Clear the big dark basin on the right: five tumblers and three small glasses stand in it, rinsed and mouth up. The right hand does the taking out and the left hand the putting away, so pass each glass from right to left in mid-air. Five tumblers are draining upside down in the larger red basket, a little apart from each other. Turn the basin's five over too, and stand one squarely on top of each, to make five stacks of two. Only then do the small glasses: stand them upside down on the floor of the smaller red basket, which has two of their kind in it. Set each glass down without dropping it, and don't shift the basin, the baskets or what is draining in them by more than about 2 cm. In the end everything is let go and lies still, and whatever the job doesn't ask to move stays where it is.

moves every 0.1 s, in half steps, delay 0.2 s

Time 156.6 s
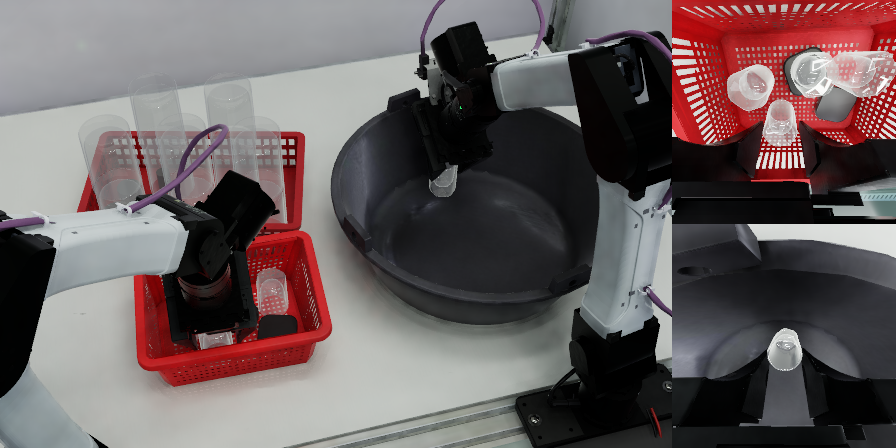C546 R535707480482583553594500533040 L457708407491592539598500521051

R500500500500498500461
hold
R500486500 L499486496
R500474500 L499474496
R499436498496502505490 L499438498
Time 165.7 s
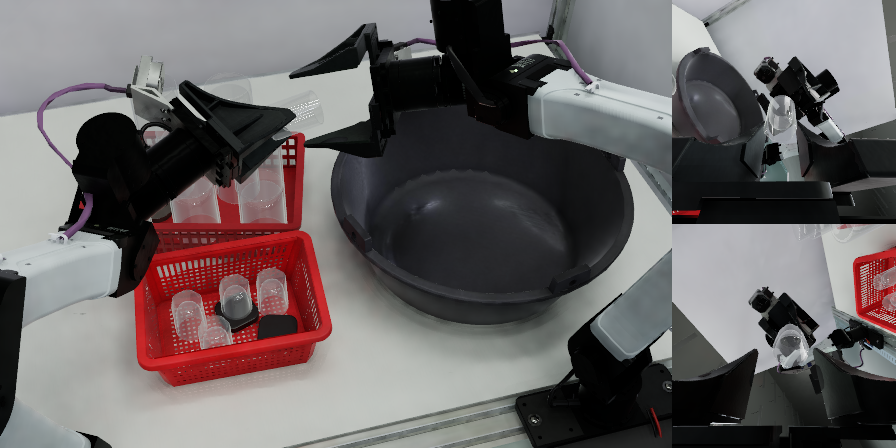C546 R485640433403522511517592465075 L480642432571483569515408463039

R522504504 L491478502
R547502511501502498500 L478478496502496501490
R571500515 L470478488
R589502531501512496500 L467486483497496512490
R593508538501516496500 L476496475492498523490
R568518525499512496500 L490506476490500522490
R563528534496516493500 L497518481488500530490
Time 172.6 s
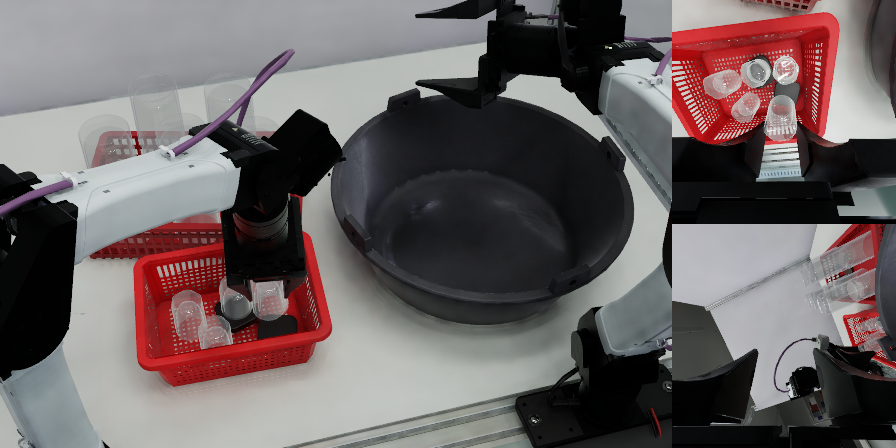C546 R520639460415523547503592461075 L474692412494592538599501513039

L501562496
L506550502
L505542504
L504538501
L501536498
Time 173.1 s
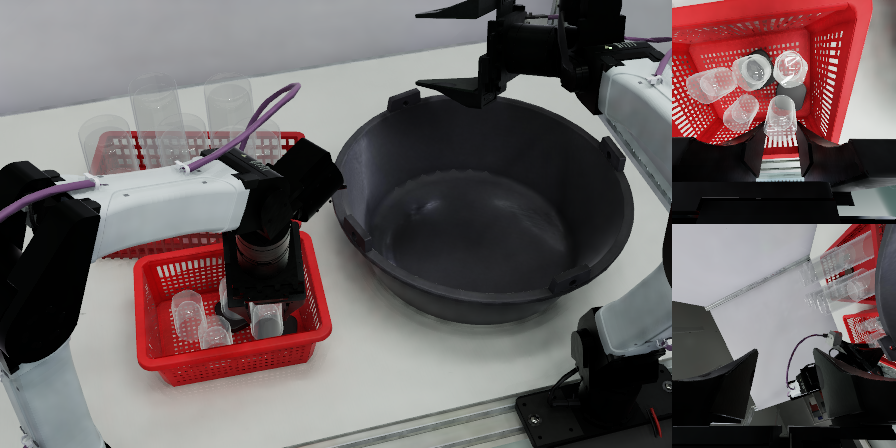C546 R520639460415523547503592461075 L473701411492593536599503513039

L501534498
L499530496
L499530496
L497530495
L497528495
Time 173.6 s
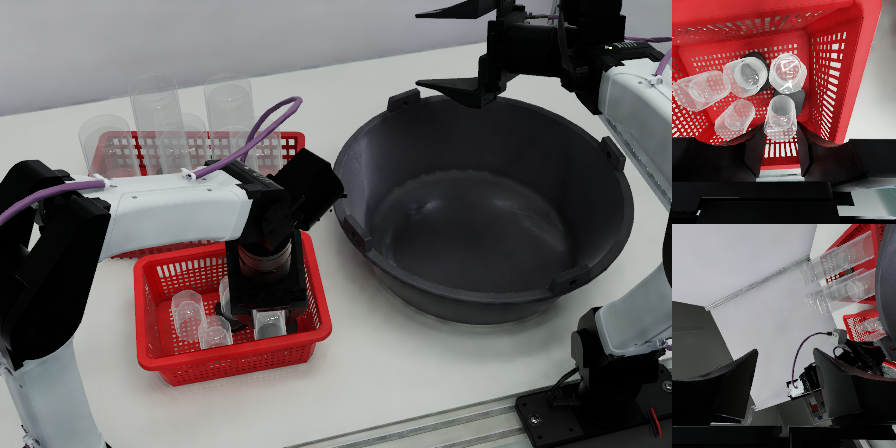C546 R520639460415523547503592461075 L473704411493593537599502513039

L498524493
L498520493
L496518493
L496518493
L494518492
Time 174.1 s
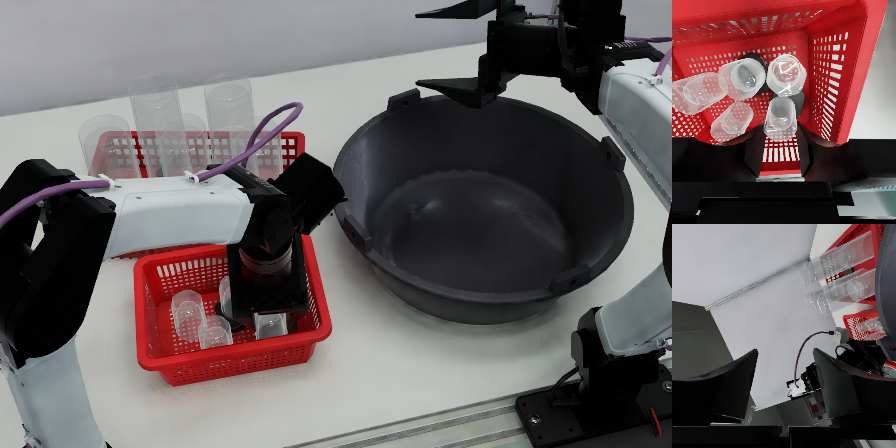C546 R520639460415523547503592461075 L474706412493593537599502513039

L496516493
L496516493
L494516492
L494516492
L494516492
L494516492
L496516493
L496514493
L499508496
L499508498
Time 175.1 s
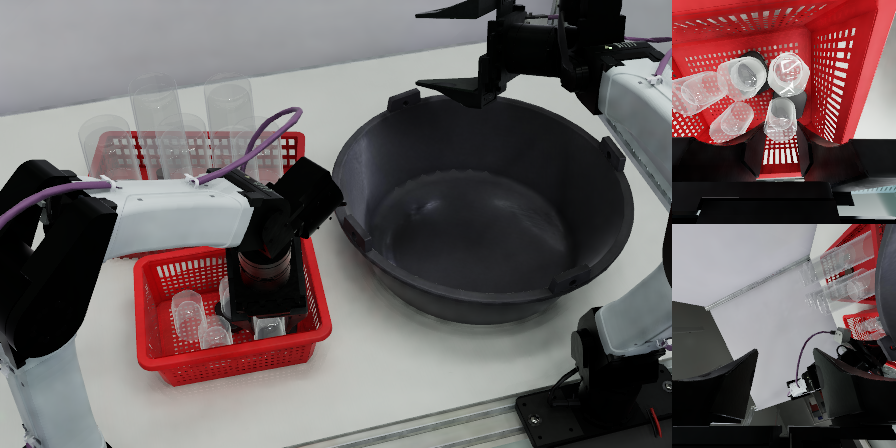C546 R520639460415523547503592461075 L473707411493593537599502513039

L499508498
L499506498
L499508498
L499506498
L499508498
L499508498
L499508498
L499508498
L499508498
L499508498498500499514
L499506498498500499512
L501506498498500499512
L501504496
L501504496
L499504496
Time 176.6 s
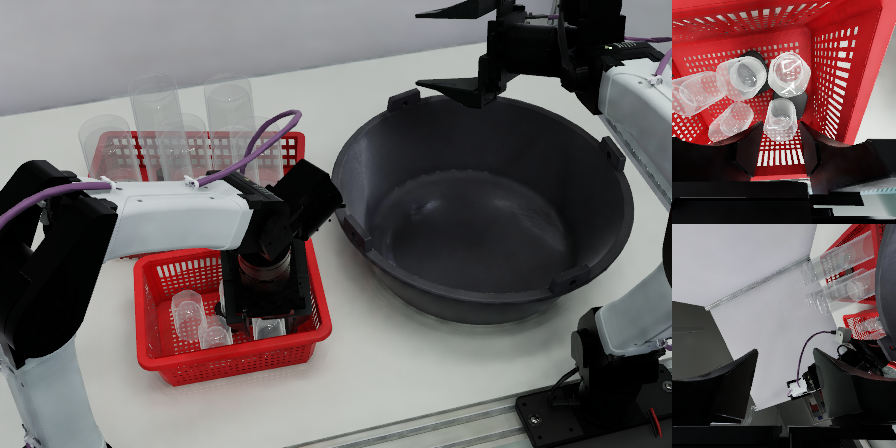C546 R520639460415523547503592461075 L473707411493593537599502513050

L499504496
L499492496
L499480496
L499446496
L499414496
L502376499
L499356496
L493354488
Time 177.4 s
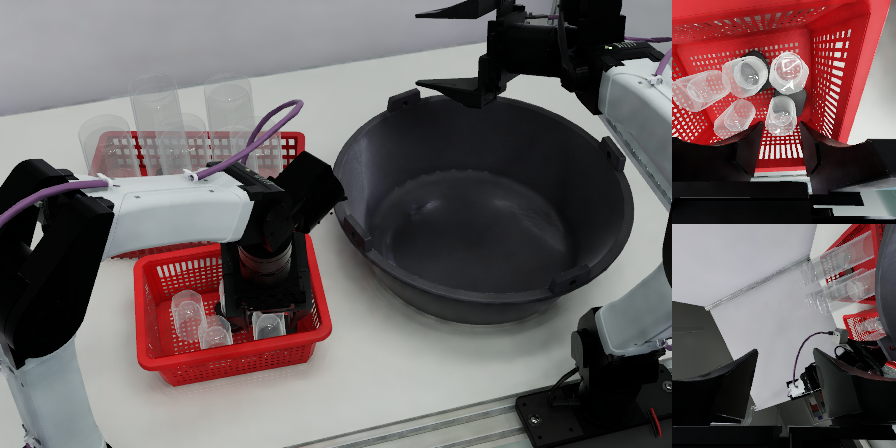C546 R520639460415523547503592461075 L474701412493593537599502513050

L485364479495500503500
L480396474492500506500
L479424471490500506500
L481456472490500506500
L484474477492500506500
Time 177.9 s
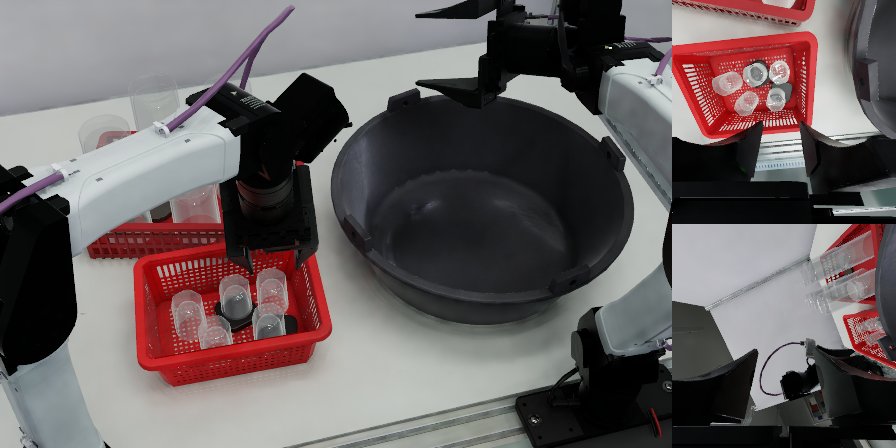C546 R520639460415523547503592461075 L475679414495592539599500514050

L488482482495500503500
L493482488
L496482491
L498482493
L498482493
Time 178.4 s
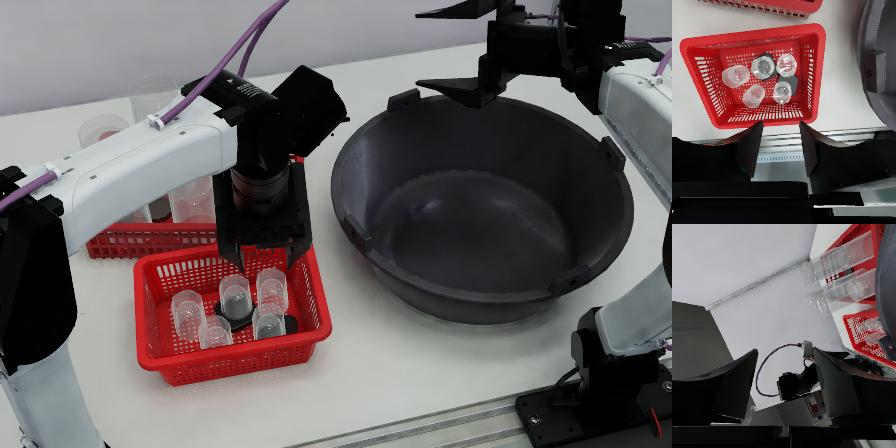C546 R520639460415523547503592461075 L474678412493593536599503514050

L498482493
L498482493
L498482493
L498482493
L500486494
L499490496
L499494496
L501492496
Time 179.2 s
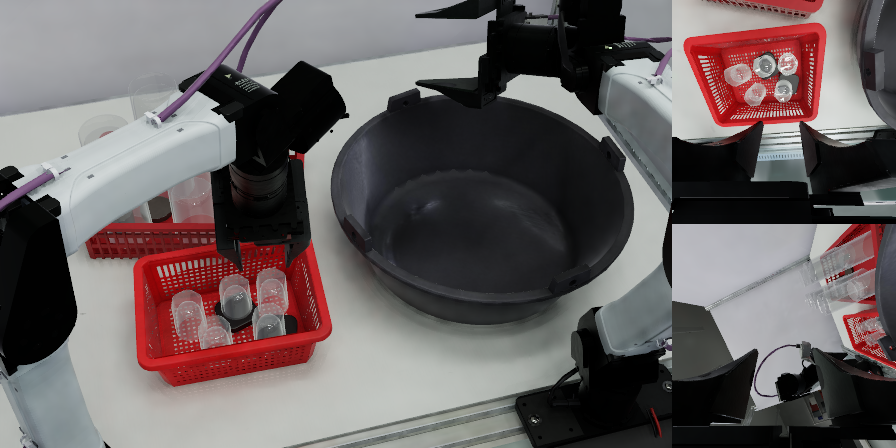C546 R520639460415523547503592461075 L473676411492593536599503514050

L502492499
L502492499
L502492499
L502494499
L502494499
L502494499
L502494499
L502494499
L502494499
L502494499
L502494499
L501496498
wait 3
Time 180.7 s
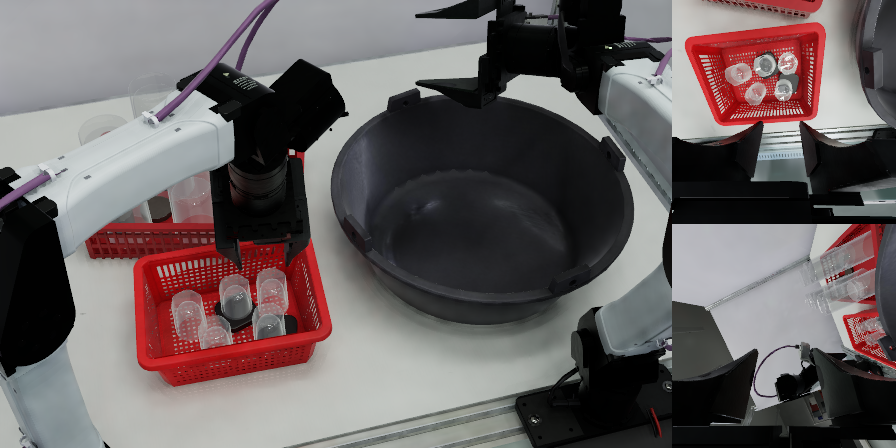C546 R520639460415523547503592461075 L473675411493593536599502514050

hold
hold
hold
hold
hold
